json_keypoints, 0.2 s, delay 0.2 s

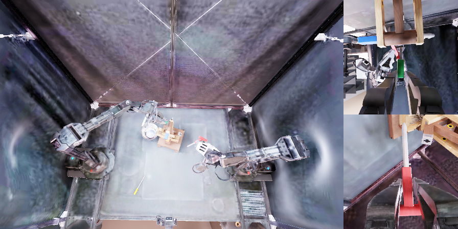R 93 -163 227, 57 35 -74, 22 81 55, 12. L 191 35 288, -29 -90 -33, 94 -33 6, 10. Camera -165 3 1142, 42 -1 -91, 1 -100 1
{"right": {"points": [24.0, -204.8, 316.2, 89.1, -176.1, 218.2, 96.3, -150.1, 235.9]}, "left": {"points": [226.0, 142.7, 327.8, 205.1, 30.1, 288.8, 176.5, 40.2, 286.9]}}

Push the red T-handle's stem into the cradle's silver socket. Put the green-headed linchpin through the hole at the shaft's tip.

{"right": {"points": [27.1, -201.6, 321.5, 110.3, -168.9, 240.8, 114.5, -153.9, 253.7]}, "left": {"points": [261.9, 120.4, 325.8, 240.1, 4.8, 300.2, 220.9, 10.2, 299.7]}}
